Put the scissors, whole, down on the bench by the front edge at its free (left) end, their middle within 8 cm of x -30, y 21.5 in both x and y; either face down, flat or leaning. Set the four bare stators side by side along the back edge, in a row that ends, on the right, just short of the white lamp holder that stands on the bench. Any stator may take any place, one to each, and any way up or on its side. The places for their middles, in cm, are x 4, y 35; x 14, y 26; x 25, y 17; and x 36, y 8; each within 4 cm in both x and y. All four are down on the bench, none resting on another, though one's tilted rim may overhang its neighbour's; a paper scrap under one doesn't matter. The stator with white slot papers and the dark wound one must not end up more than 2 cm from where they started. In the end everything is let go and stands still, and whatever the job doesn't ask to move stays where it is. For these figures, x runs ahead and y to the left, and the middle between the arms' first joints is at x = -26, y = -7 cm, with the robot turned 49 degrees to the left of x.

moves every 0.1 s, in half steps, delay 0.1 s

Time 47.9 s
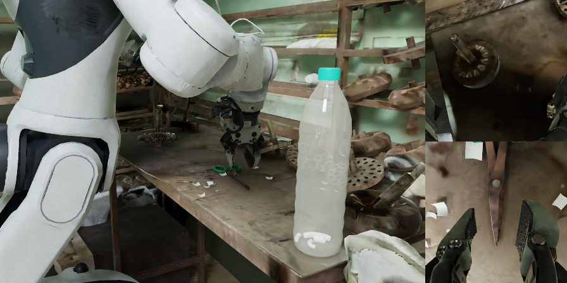C513 R518568473493597525597500525042e494498388 L465527607578559520526499403120e363514540

R498498503
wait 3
R500506500490500497500
R501512496479500494500
R500512500479500494500
R503512500477500494500e533504536
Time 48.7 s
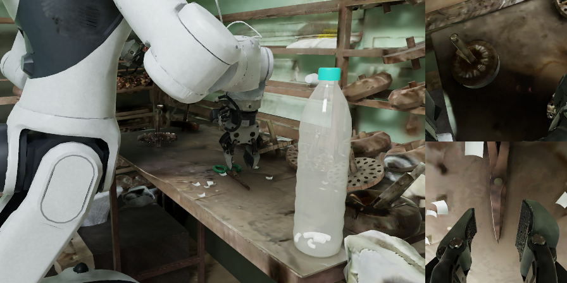C513 R518569473496599516597500525042e495500392 L465527607578559520526499403120e363514540

R501512498475500493500e539500541
R504510498478498493500
R503512502488498496500
R504514501
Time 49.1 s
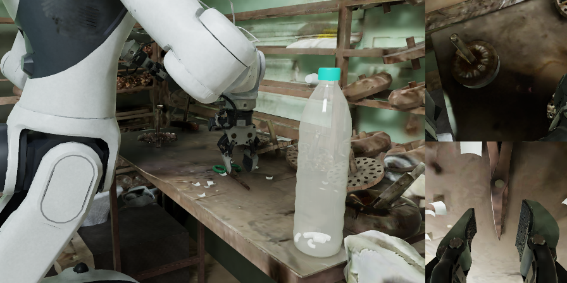C513 R518571473500600501597500525042e501500399 L465527607578559520526499403120e363514540

R502512497e524476499
R501512498e528470499
R508512493
R505510497
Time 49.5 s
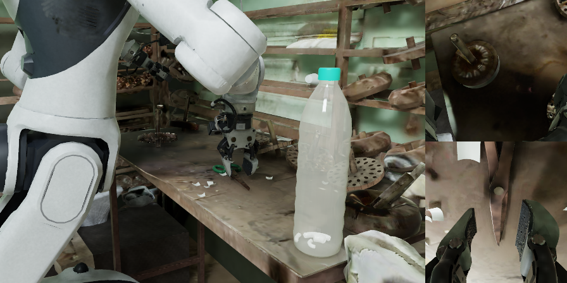C513 R518573473500600500597500525042e505498400 L465527607578559520526499403120e363514540

R502510497
R501508498e517482501
R500508497e520478500
R507506495
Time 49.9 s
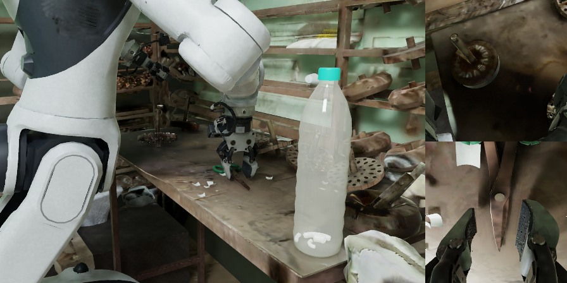C513 R517575473500600500597500525042e506496400 L465527607578559520526499403120e363514540

R505506497
R502508497
R501508498e512486501
R500500500
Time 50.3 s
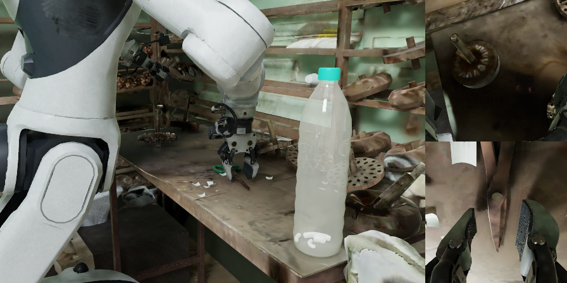C513 R518575473500600500597500525042e507495400 L465527607578559520526499403120e363514540

R500500500500500500500
hold
hold
R502500497
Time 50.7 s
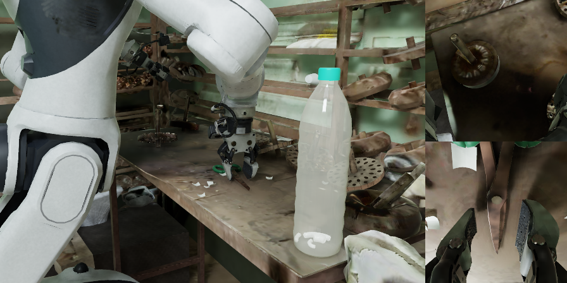C513 R518575474500600500597500525042e509493401 L465527607578559520526499403120e363514540

R502498497
R501498498500500500460
R500498500500500500460
R500498500500500500472
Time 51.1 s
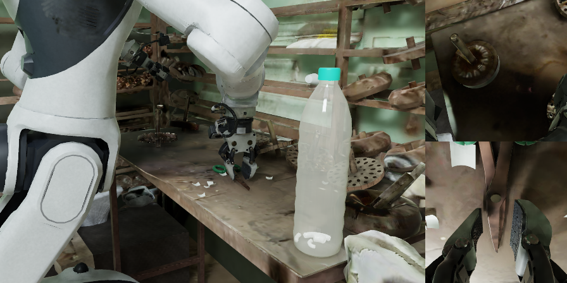C513 R518575473500600500597500525023e509493401 L465527607578559520526499403120e363514540

R500498500500500500484
R500500500500500500484
R500500500500500500484
R496476505
R493452509
R492442517
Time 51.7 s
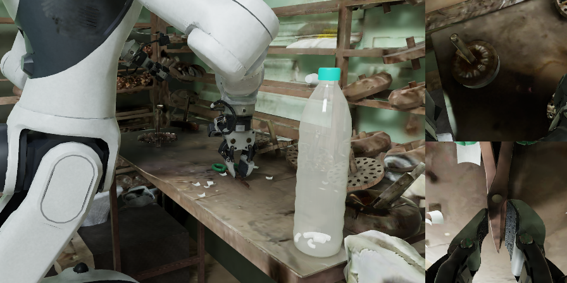C513 R517572473500600499597500525017e510492401 L465527607578559520526499403120e363514540

R492444517e522472507
R494468511e519476505
R505488504
hold
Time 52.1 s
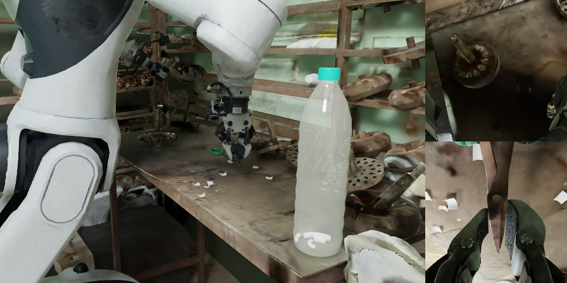C513 R516564476500600500597500525017e512489401 L465527607578559520526499403120e363514540

hold
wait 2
R483504512500496500490
R469506524500494500490
R450506537500490500490
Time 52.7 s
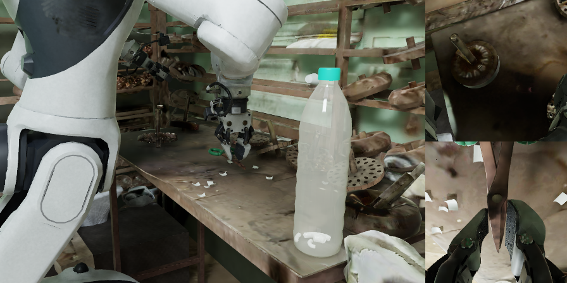C513 R514564477501600500597499526017e513489403 L465527607578559520526499403120e363514540

R442508541500488500490e520506546
R437508544502486501490e523500551
R447506542500486500490
R447506545500486500490
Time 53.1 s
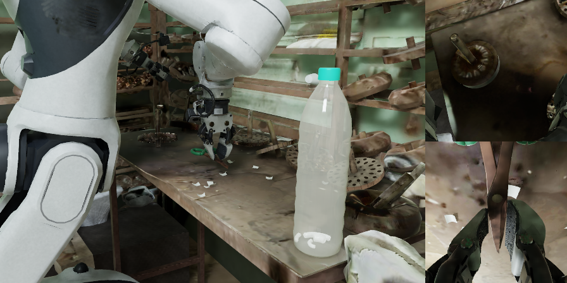C513 R503566485500600500594500533017e515492412 L465527607578559520526499403120e363514540

R444508545500488500490
R443508544500488500490e513502564
R441508543500486500490e518494568
R447506542501486498490
